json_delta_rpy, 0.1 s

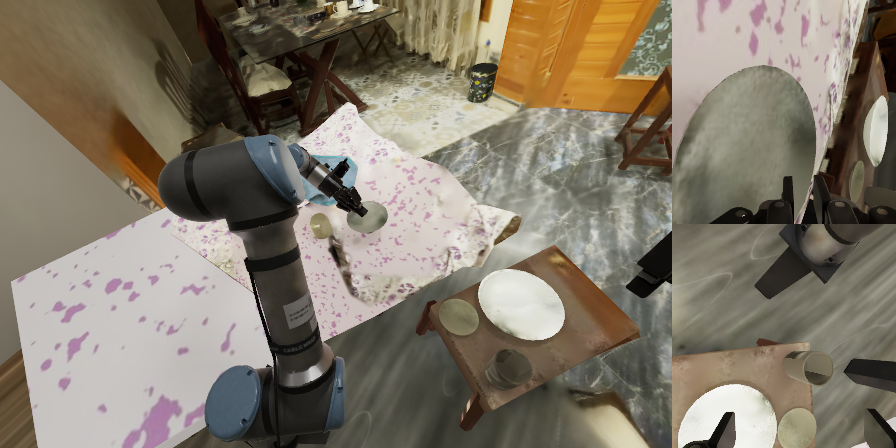R 384 -262 352, -37 16 -91, -61 70 37, 87. L 611 305 101, -12 -80 -59, -9 -59 80, 18. Camera 70 2 785, 51 41 -75, 41 -89 -20

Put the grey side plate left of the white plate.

{"right": {"grip": 1.00}, "left": {"position": {"x": 1.4, "y": 15.3, "z": 0.6}, "rotation": {"roll": 0.2, "pitch": 0.0, "yaw": 1.1}}}
